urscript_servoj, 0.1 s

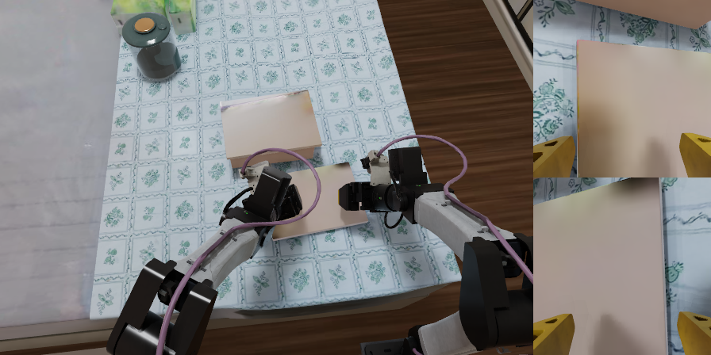R joints -1 94 48 -17 -21 5, 355 -175 45, 43 36 -83, 7 -93 -36, 68. L joints -33 98 53 -7 -5 -42, 361 17 59, 56 -25 -79, 8 -93 35, 67. Camera 15 55 874, 45 -2 -89, -10 -99 -2
servoj([-0.0152, 1.6388, 0.8377, -0.2987, -0.3728, 0.0846]) # right
rq_move(72) # right
servoj([-0.5679, 1.7183, 0.9332, -0.1298, -0.0865, -0.7243]) # left
rq_move(75) # left

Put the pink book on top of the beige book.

servoj([-0.0125, 1.6609, 0.8720, -0.2342, -0.3324, 0.0873]) # right
rq_move(71) # right
servoj([-0.5454, 1.7106, 0.9167, -0.1430, -0.0809, -0.6899]) # left
